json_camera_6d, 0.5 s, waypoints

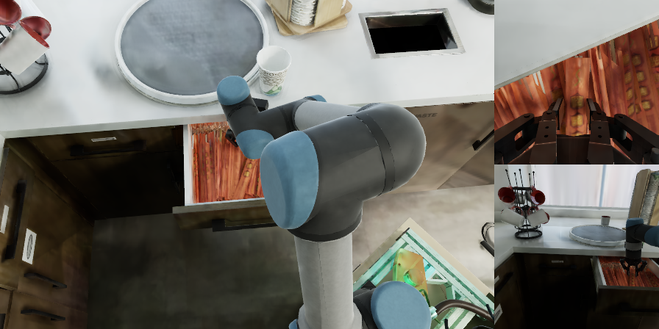R 16 -41 1164, 17 46 87, 94 19 -29, 29. Camera 918, 0 -45 -90
{"arm": {"position": [0.016, -0.041, 1.164], "rotation": [0.300, -0.868, 0.395, 0.938, 0.194, -0.288], "gripper": 0.029}}

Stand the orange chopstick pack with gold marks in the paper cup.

{"arm": {"position": [0.017, -0.038, 1.166], "rotation": [0.299, -0.868, 0.396, 0.939, 0.193, -0.286], "gripper": 0.028}}
